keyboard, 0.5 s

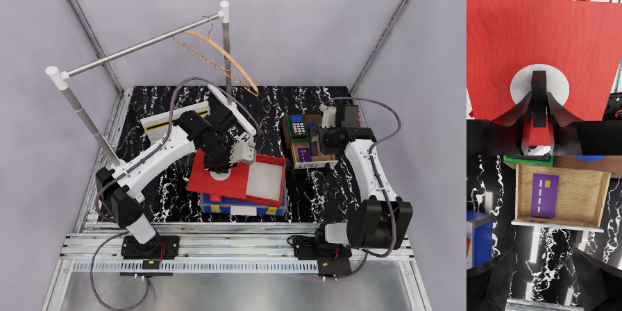R 319 789 481, -9 85 52, 99 1 15, 67. L -40 738 380, 39 92 -5, -11 0 -99, 15. Camera 947, 0 86 50, 100 0 0

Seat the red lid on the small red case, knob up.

L> d69 r4 e2 x15
